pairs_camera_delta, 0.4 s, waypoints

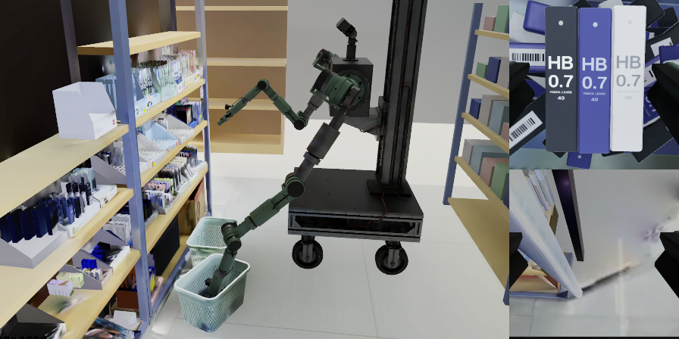R -202 -271 2597, -74 60 30, 10 -34 94, 75. L -179 548 1817, -31 82 48, 47 -31 83, 70. Base. Camera 1194, 0 -94 -34

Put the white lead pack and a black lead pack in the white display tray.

R: position x=+0 y=+0 z=+0 | L: position x=-2 y=-1 z=+0 rotation rx=+0.0 ry=-0.2 rz=+0.2 grip=-7 | base forward=+0 left=+0 turn_left=+0.0
